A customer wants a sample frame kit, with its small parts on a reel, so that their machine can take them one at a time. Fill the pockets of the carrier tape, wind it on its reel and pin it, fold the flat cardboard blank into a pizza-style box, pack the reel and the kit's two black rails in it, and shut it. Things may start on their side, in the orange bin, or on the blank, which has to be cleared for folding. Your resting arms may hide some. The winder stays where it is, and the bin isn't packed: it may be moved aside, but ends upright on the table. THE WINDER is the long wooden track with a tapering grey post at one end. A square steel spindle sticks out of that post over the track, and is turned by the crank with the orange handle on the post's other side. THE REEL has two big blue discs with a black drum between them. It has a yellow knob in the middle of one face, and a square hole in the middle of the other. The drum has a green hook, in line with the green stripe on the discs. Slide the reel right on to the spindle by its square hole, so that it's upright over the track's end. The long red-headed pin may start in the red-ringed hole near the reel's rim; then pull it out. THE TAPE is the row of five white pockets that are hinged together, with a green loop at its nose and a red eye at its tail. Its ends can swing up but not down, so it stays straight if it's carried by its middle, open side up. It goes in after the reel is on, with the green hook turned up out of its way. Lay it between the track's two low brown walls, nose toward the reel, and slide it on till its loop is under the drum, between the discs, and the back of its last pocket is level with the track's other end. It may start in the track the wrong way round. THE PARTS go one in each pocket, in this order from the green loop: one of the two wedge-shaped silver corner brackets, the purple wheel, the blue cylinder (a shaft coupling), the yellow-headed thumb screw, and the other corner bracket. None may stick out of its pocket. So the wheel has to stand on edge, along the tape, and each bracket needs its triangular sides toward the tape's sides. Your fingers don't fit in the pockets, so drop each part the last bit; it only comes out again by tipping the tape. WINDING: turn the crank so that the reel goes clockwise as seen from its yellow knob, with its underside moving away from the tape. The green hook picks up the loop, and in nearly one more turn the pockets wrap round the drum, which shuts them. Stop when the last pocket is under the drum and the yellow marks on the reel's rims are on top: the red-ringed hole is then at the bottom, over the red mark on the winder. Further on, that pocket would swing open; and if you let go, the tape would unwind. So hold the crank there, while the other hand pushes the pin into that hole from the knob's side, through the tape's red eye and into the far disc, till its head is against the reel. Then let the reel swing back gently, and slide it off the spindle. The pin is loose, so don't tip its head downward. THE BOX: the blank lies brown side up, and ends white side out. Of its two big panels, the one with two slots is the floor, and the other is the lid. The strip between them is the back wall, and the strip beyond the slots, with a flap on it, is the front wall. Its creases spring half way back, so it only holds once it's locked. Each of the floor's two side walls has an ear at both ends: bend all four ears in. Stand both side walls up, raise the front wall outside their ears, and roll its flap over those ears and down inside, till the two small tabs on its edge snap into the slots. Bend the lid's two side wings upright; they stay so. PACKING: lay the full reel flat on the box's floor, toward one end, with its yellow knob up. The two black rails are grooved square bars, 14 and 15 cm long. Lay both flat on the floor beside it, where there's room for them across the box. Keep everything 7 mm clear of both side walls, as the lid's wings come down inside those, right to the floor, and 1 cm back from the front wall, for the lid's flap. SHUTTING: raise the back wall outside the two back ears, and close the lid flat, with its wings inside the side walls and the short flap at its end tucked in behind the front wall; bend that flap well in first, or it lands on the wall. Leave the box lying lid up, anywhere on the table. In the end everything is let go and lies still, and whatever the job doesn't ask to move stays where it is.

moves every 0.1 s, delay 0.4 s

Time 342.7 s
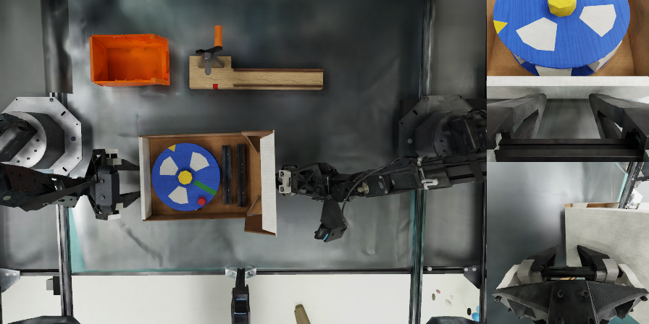C592 R521701235434575499425434498044 L443709233566575501498501600044

R484500499501501498500
R482500500500503498500
R482500501499503498500
R482500502499503497500
R481500501499503498500
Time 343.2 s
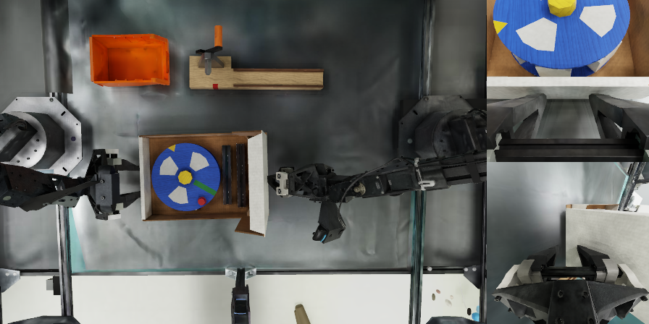C592 R519701235435576499424435495044 L443709233566575501498501600044

R481499501498503498500
R481499502498502498500
R481500502497502498500
R486501502497502498500
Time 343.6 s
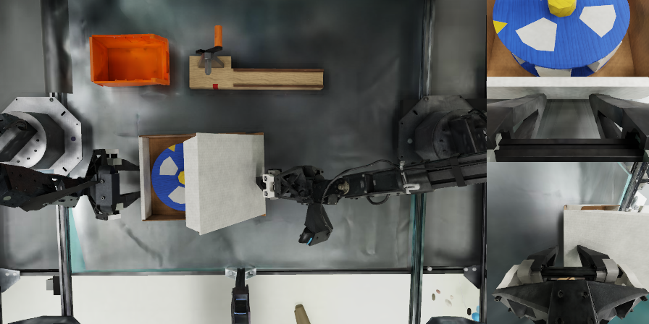C592 R513701234437578501423437495044 L443709233566575501498501600044

R490501502497501498500
R492501502498502496500
R493502501498502494500
R494503501498503492500
